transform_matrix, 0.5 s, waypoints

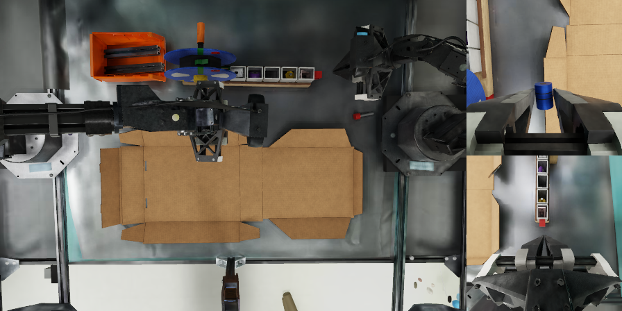R 145 -251 71, 2 54 -84, 100 0 2, 0. L 19 24 133, -1 -23 -97, -100 2 0, 19. Camera -22 5 864, -3 -1 -100, 0 -100 1
right matrix: -0.008 1.000 0.020 0.145 0.843 -0.004 0.538 -0.251 0.538 0.021 -0.843 0.071; gripper: 0.000
left matrix: -0.022 -1.000 -0.008 0.019 -0.973 0.023 -0.229 0.024 0.229 0.002 -0.973 0.133; gripper: 0.019

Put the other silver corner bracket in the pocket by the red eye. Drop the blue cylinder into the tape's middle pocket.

right matrix: 0.010 1.000 0.010 0.139 0.755 -0.014 0.656 -0.261 0.656 0.001 -0.755 0.075
left matrix: -0.031 -1.000 0.005 0.049 -0.972 0.029 -0.235 -0.026 0.234 -0.012 -0.972 0.153; gripper: 0.000
